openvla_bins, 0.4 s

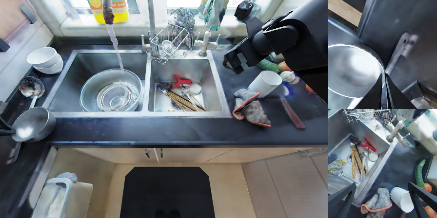R 237 -172 390, -5 -13 99, 79 -61 -4, 99. L -503 74 405, 12 45 89, -86 50 -13, 7. Base. Camera 655, 0 -50 -87

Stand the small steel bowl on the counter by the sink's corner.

128 128 128 128 128 128 253 127 130 129 128 128 128 0 128 128 128
